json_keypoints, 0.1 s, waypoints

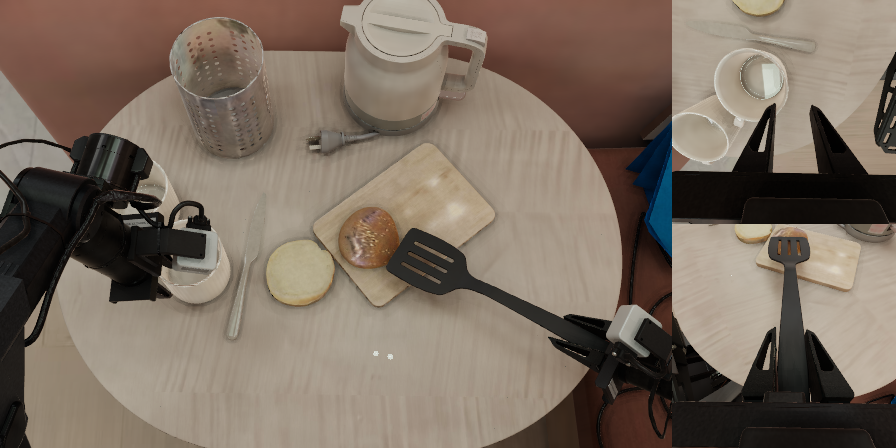R 264 -271 106, 46 73 -50, 85 -53 1, 25. L 315 215 145, 0 -26 -97, -100 0 0, 34. Camera 73 9 1004, 34 0 -94, 1 -100 0
{"right": {"points": [208.8, -358.4, 166.5, 245.3, -258.7, 106.2, 283.1, -282.3, 106.6]}, "left": {"points": [315.2, 245.6, 260.9, 287.8, 214.8, 145.0, 341.9, 214.8, 144.9]}}

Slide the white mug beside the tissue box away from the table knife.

{"right": {"points": [210.6, -360.5, 164.4, 257.1, -268.0, 102.9, 274.0, -278.7, 103.0]}, "left": {"points": [317.8, 244.9, 257.6, 290.5, 216.7, 141.0, 344.2, 216.2, 140.9]}}
